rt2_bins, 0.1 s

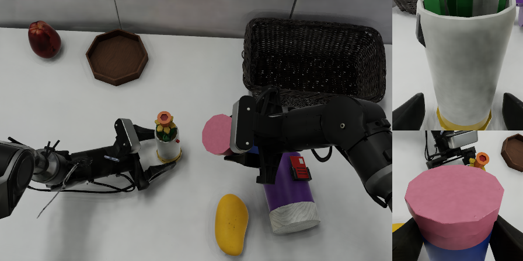R 316 -54 264, 17 63 -76, 97 0 22, 58. L 382 80 31, 41 -83 -39, -90 -44 -1, 69. Camera 16 -16 951, 41 3 -91, 7 -100 0

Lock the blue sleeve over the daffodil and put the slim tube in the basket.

0 128 128 128 128 128 128 134 128 127 128 128 128 128 78
